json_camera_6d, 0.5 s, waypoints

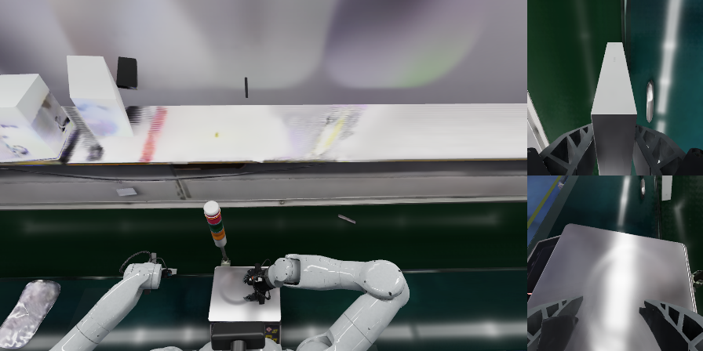R -71 466 1023, -67 51 54, -13 -80 59, 57. L -461 403 1042, -28 30 91, -4 94 -33, 22. Camera 1235, 1 -67 -74
{"right": {"position": [-0.071, 0.466, 1.023], "rotation": [-0.730, -0.329, -0.598, -0.126, -0.796, 0.592], "gripper": 0.057}, "left": {"position": [-0.461, 0.403, 1.042], "rotation": [0.959, 0.127, 0.253, -0.039, 0.944, -0.328], "gripper": 0.022}}

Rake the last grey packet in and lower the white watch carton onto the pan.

{"right": {"position": [-0.077, 0.446, 1.000], "rotation": [-0.626, -0.152, -0.765, -0.175, -0.929, 0.327], "gripper": 0.057}, "left": {"position": [-0.422, 0.397, 1.014], "rotation": [0.985, 0.170, -0.017, -0.171, 0.978, -0.118], "gripper": 0.000}}
